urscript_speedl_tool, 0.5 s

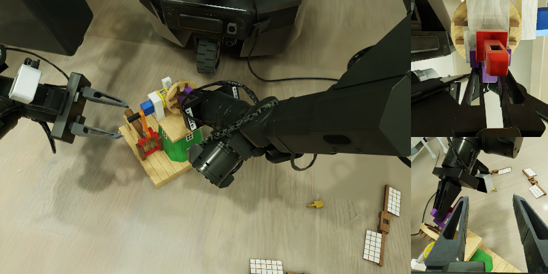R -139 361 288, 98 8 -21, -22 40 -89, 44. L -28 412 388, -52 42 74, -82 -2 -57, 14. Camera 642, 0 82 58, 100 0 0

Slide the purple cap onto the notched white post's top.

speedl(in_tool([0.000, 0.000, 0.000, 0.00, 0.00, 0.00]), a=5) # right
rq_move(140) # right
speedl(in_tool([-0.001, -0.003, 0.001, 0.01, -0.01, -0.01]), a=5) # left
rq_move(191) # left
